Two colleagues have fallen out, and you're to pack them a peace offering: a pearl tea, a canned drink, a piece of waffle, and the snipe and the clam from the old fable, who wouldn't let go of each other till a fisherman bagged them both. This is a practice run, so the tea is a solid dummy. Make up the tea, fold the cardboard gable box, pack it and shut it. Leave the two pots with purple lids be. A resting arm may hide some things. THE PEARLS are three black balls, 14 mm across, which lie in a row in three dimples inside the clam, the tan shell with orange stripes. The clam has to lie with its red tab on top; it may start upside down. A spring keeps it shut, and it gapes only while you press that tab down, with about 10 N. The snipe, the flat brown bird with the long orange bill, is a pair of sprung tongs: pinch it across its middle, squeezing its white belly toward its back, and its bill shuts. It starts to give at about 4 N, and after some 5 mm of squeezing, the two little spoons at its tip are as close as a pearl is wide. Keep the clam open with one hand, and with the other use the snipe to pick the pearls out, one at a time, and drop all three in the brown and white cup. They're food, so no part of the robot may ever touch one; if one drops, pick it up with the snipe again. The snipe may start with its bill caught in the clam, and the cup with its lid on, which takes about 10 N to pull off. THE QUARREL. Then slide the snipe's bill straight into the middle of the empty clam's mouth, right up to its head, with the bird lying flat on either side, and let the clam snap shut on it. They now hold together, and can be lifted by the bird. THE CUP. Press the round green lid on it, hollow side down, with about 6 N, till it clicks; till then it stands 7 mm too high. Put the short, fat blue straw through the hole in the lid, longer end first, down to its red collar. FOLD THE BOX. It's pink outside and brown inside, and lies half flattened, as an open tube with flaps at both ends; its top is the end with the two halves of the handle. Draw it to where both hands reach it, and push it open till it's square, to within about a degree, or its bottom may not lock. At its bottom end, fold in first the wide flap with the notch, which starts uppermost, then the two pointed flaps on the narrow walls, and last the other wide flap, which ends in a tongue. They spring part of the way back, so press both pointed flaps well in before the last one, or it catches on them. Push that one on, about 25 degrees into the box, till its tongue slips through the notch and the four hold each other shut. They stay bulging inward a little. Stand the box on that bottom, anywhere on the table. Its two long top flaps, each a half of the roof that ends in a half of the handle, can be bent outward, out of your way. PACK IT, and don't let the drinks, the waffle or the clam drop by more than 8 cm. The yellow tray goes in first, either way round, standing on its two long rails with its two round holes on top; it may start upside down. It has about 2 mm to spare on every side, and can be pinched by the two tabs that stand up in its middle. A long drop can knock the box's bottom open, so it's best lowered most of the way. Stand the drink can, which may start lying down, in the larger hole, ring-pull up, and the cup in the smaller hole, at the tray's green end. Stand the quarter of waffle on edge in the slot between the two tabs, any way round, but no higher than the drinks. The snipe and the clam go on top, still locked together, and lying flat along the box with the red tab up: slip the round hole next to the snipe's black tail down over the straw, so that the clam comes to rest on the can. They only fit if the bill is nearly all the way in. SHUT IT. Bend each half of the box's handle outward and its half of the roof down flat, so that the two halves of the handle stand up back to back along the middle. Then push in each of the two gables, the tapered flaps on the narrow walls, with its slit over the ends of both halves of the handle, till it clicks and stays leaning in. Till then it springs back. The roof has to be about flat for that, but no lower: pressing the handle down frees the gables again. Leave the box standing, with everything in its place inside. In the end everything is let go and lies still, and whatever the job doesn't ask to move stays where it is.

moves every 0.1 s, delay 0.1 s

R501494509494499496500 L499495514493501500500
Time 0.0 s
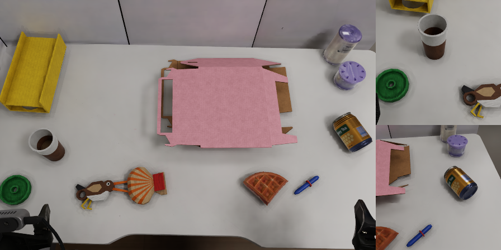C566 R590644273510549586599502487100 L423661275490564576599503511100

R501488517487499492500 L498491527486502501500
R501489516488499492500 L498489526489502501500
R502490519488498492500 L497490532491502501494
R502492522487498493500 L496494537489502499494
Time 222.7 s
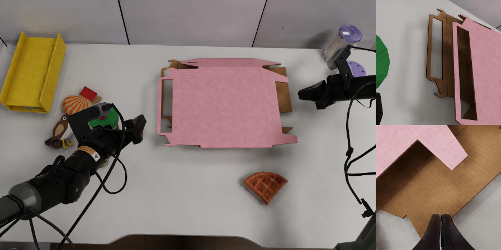C566 R582701361426564522556539573000 L469678328536555575582443502096

L542510486498505485500
L542513483497507486500
L530510486498505490500
L523511486497505492500
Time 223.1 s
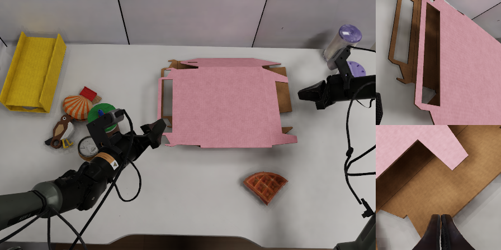C566 R582701361426564522556540573000 L482680326547549573572430501096

L520512485496505494500
L519514484495506495500
L517513484496506496500
L514511486497505497500
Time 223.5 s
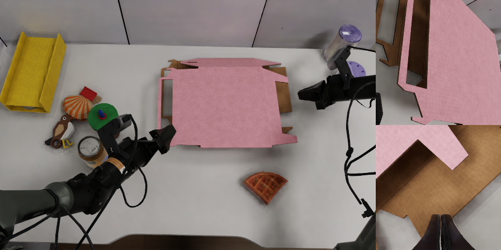C566 R582701360426564522556540573000 L487682323553548570566425502096

L512510487497504497500
L510509488497504498500
L509509488497504498500
L509508488498504498500
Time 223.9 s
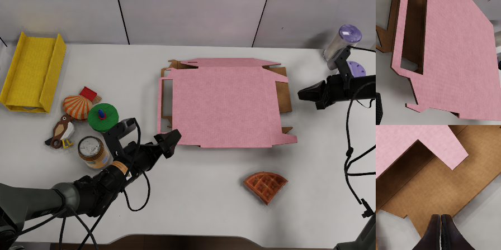C566 R582701360426564522556540573000 L490684321556548567564423502096

L509508489498504498500
L508507490498504499500
L505506491499503500500
L504505492
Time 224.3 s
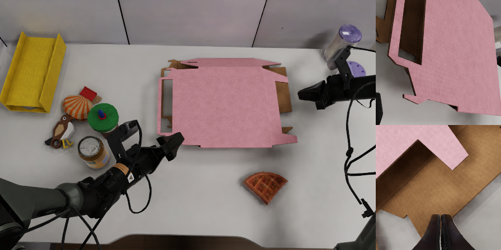C566 R582701360426564522556540573000 L492685319558548566562422503096

L503504493
L502504494
L501504494
L501504494
L501504494
L501504494
L501504494
L502504495
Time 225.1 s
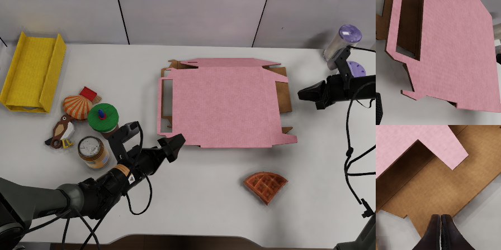C566 R582701360426564522556540573000 L493685319558548565562421502096

L501503497
L501501499
hold
hold
